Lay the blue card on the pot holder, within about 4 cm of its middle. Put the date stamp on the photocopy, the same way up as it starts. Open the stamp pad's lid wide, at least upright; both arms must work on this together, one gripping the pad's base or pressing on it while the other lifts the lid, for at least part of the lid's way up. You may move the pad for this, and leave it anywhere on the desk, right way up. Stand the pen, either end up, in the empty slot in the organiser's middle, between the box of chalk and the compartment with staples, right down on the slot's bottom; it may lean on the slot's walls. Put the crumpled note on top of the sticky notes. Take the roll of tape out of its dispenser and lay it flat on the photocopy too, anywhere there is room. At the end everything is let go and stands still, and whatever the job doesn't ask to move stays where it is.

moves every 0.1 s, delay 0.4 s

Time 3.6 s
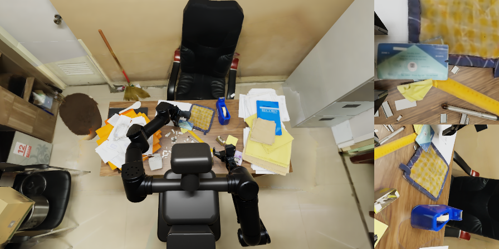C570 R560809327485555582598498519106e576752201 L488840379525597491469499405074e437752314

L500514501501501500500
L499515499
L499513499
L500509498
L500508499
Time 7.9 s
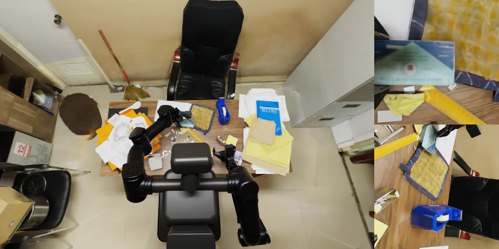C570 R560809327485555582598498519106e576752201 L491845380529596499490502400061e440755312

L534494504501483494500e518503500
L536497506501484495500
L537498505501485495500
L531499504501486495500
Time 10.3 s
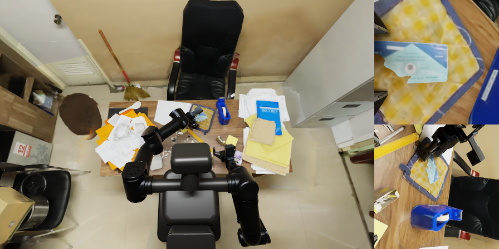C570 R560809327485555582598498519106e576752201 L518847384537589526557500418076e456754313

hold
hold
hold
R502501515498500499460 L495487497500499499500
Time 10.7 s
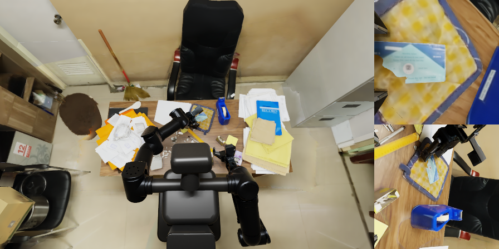C570 R560809327485555582598498519106e576752201 L519846384537589526557500418076e456754313

R505503529496501499460 L490474494501498499500
R505497541498501499460e518532542 L488468493502498498500
R504495528500500499460e522518529 L495481494
R505497527500499498473 L487490490501499497460
R505503530496501498486 L477492482502497497460
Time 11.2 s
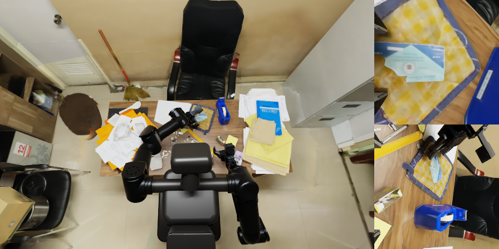C570 R560811329486559580598498518089e576755204 L518842383537589527558501418076e452754313

R506499539497501498500 L469492479503495497460
R503495529e511514533 L483496484502498497460
R503497528499501499500e512511533 L483496483502498497465
R506502531496501498500 L478491481503497497480
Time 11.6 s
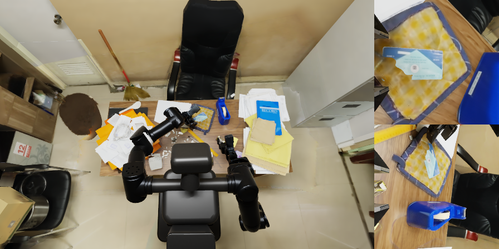C570 R562812340487562577598498518041e582764217 L512834381539587530560501420056e440756310

R505498539497500499500 L471491478503496497500e462503473
R504496528 L482495485502497497500
R503497527499501499500 L481496485502497497500
R504503530496501499500 L478492481503497497500
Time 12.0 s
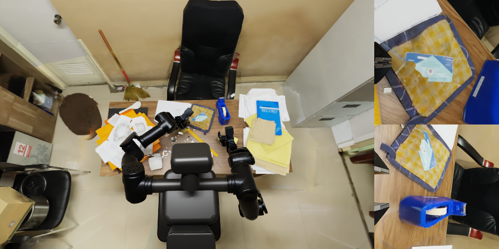C570 R564813351490566574599497516040e584771231 L503830374541584536564502423002e426760302

R504499539497501499500e504503548 L471492477503496497500
R502497527e506500532 L482495484501497497500
R505497527499500498500 L482497482501497498500
R505502530496500499500 L479492479503497497500
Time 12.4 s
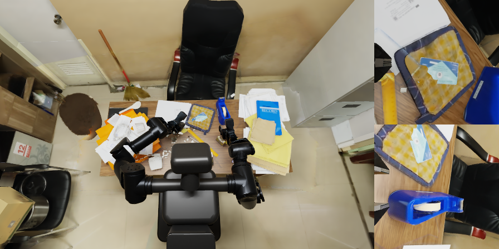C570 R567814362491570571599497515040e584775246 L494826368543580542568502426000e414761293

R505499538496501499500 L473494474503496497500
R503497527 L482497482502497498500
R501497520495500499500 L484499479501498498500
R502502517490500499500 L480495476503497496500
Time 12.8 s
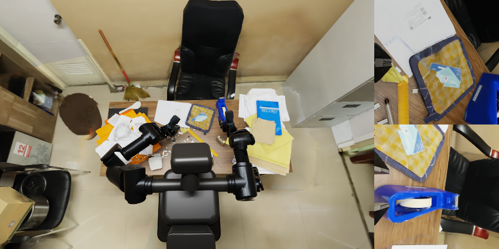C570 R568815373493573568599496515040e585775260 L485823362544577547571502430000e404759283

R501497523490501500500e501485547 L474496471503496497500e476482463
R500495517494500500500e504487532 L483500478501497498500e486489475
R505495518494500499500 L485500477501497498500
R504500518490501499500 L481496473502496497500
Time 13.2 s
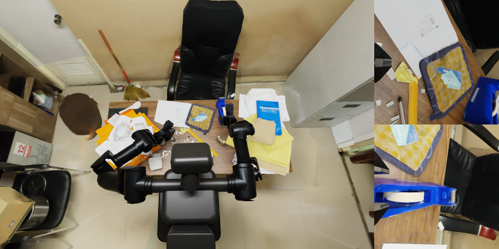C570 R570816382495579561599496514040e585773275 L477820355545572553574502433000e394755273

R502497521490501500500 L479499469502497497500
R499495517494500500500 L486501476
R500496514495500500500e503481525 L488502479500498499500
R500499511494500500500e504480524 L489499483501497498500
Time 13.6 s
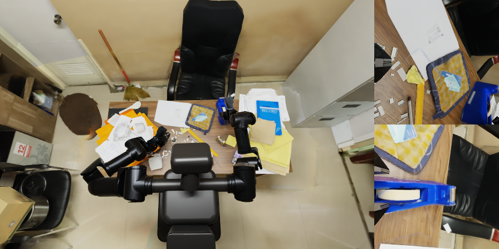C570 R571817388495586550599497514040e585768289 L469817346545568558578502438000e386748263

R507498512495501498500 L489501482500498499500
R503497511496500499500 L492501485500499499500
R501498508496500500500 L494500488501499499500
R501498506 L495501490
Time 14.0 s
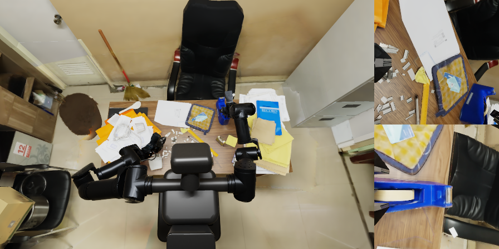C570 R571817394495591540599500514040e584761301 L463816338545564562580501441000e380738257

R500498505498500500500 L496501490
R499500504497500500500e505487510 L496501492500499499500
R500499505e506486510 L496501492
R507498505498500498500 L495502492
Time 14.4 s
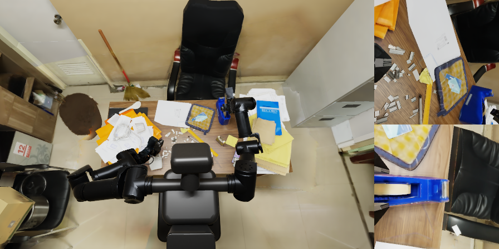C570 R573816397496594535599500513040e584755308 L459815334544563564582501442000e378733255

R503499504 L496501494
R501498503 L498501496
L500501497
L501501498
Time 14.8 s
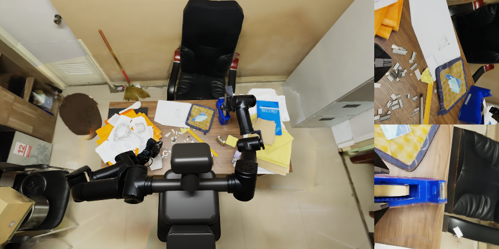C570 R572817398495595531599500513040e585751311 L458815331545562565582500443000e377730255

L501501498
L500501498
hold
hold
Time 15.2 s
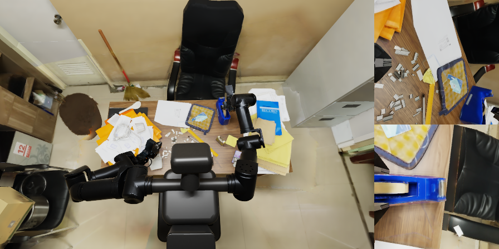C570 R573816399496595530599500513040e585749313 L457815330544562565582500443000e376729255

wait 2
R500508500
R500515501
R501517499
R501514498
R500509498
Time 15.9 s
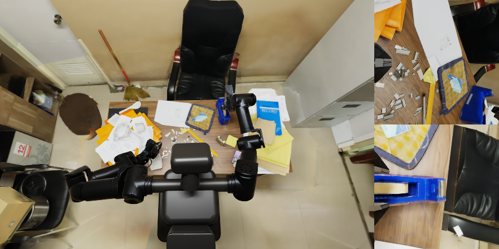C570 R573817399496595531599500513040e585749313 L457815330544562564582500443000e376729255

R500508498
R500508499e505497501
R500509499e506496501
R505506500
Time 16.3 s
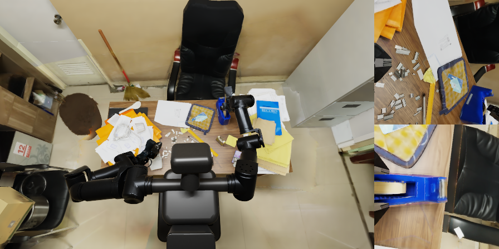C570 R573822400496595531599500513040e585749313 L457815330544562564582500443000e376729255

R503505500
R501506500
R501505499500500500460
R500502499500500500460
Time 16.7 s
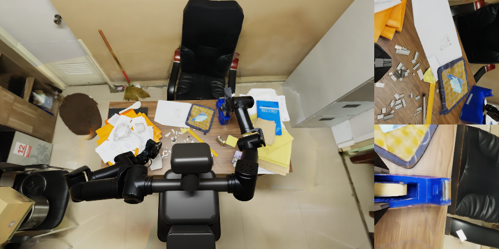C570 R572825399496595530599500513040e586749313 L457815330544562564582500443000e376729255

R500501499500500500473
R500501499500500500482
R500501499500500500481
R500501499500501500481
